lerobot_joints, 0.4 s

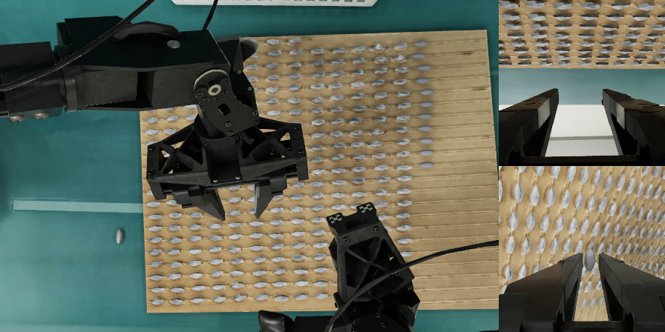R joints 23 13 17 -32 66 17, -52 -82 93, 46 15 -87, 82 30 49, 6. L joints 13 17 8 -35 69 -71, -17 39 111, -53 -11 -84, 14 -99 3, 29. Camera -5 10 686, 5 3 -100, 1 -100 -3
{"right_j1.pos": 23.0, "right_j2.pos": 12.9, "right_j3.pos": 16.6, "right_j4.pos": -32.2, "right_j5.pos": 66.5, "right_j6.pos": 17.4, "right_grip.pos": 11, "left_j1.pos": 13.1, "left_j2.pos": 17.2, "left_j3.pos": 8.3, "left_j4.pos": -34.7, "left_j5.pos": 69.4, "left_j6.pos": -70.9, "left_grip.pos": 51}

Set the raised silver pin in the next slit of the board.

{"right_j1.pos": 17.3, "right_j2.pos": 5.6, "right_j3.pos": 27.5, "right_j4.pos": -22.0, "right_j5.pos": 59.9, "right_j6.pos": 15.4, "right_grip.pos": 5, "left_j1.pos": 11.3, "left_j2.pos": 19.8, "left_j3.pos": 8.0, "left_j4.pos": -30.8, "left_j5.pos": 73.8, "left_j6.pos": -62.7, "left_grip.pos": 49}
